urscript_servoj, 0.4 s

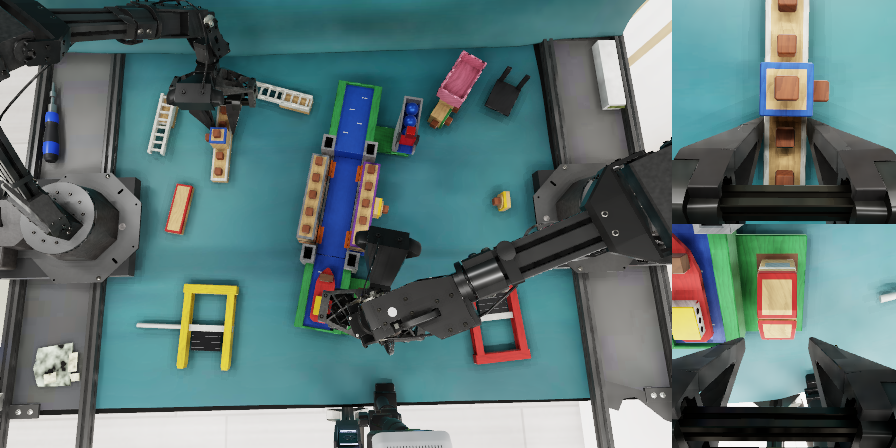R joints 21 24 -3 0 70 124, -170 -45 100, 0 -1 -100, -21 -98 1, 49. L joints 51 23 21 -18 71 153, 201 224 20, -49 2 -87, 4 100 0, 31. Camera -164 7 800, 21 0 -98, -2 -100 0
servoj([0.3644, 0.4110, -0.0508, -0.0004, 1.2171, 2.1590]) # right
rq_move(61) # right
servoj([0.8818, 0.4088, 0.3592, -0.3164, 1.2389, 2.6643]) # left
rq_move(133) # left

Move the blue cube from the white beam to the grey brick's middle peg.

rq_move(60) # right
servoj([0.8810, 0.3565, 0.3529, -0.3179, 1.2932, 2.6349]) # left
rq_move(192) # left
